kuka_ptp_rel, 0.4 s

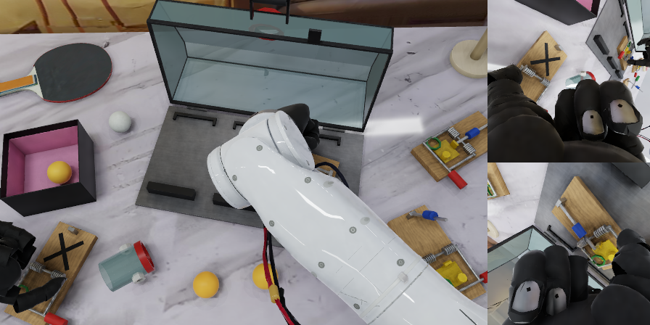R joints -59 -89 42 -68 -99 20 62, 521 -61 62, -11 -32 -94, -94 34 0, 74, tips -81 -87 191, -72 -185 207, -50 -116 104, -25 -109 113, -14 -107 107. L joints 38 -11 0 -86 133 4 68, 334 327 88, 41 -14 -90, -34 -94 -1, 73, tips -45 93 214, -30 180 219, -23 116 122, -2 109 119, 11 106 111. Camera 158 -5 698, 47 4 -88, 2 -100 -4

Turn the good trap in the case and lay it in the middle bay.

R: PTP_REL {A1 -0.61, A2 -0.34, A3 0.03, A4 2.19, A5 0.22, A6 0.57, A7 -2.33}
R: GRIP(77.0)
L: GRIP(76.1)
